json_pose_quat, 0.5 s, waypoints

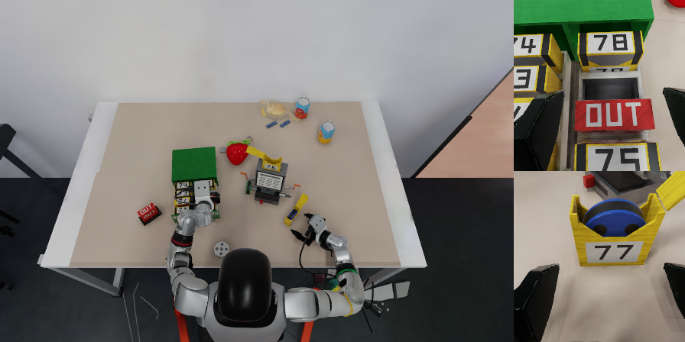R 312 -178 30, 57 72 -39, 78 -62 0, 79. L 379 175 92, 75 13 -64, 16 -99 -1, 73. Camera -108 -15 1107, 51 1 -86, 5 -100 2
{"right": {"position": [0.312, -0.178, 0.030], "rotation": [0.242, -0.750, -0.361, -0.498], "gripper": 0.079}, "left": {"position": [0.379, 0.175, 0.092], "rotation": [0.038, -0.904, -0.072, -0.420], "gripper": 0.073}}

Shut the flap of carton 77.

{"right": {"position": [0.333, -0.155, 0.016], "rotation": [0.246, -0.750, -0.362, -0.496]}, "left": {"rotation": [0.038, -0.904, -0.073, -0.420]}}
